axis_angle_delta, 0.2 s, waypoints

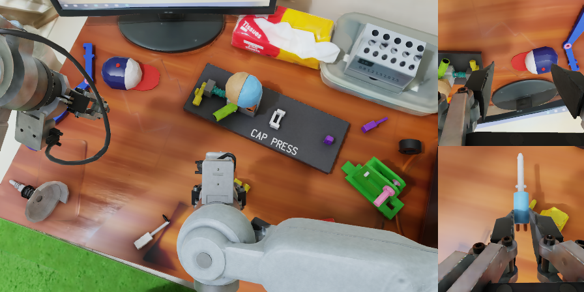R 411 61 61, 45 14 -88, 31 -95 1, 13. L 436 296 208, 31 -4 -95, 11 99 -1, 55. Camera 240 4 842, 29 10 -95, 32 -95 0

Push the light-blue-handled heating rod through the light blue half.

right position: 3.4 0.1 0.8; rotation: 0.05 -0.12 -0.99 8.4; gripper: 0.0
left position: 0.0 0.0 0.0; rotation: -0.90 0.27 0.35 0.1; gripper: 5.5
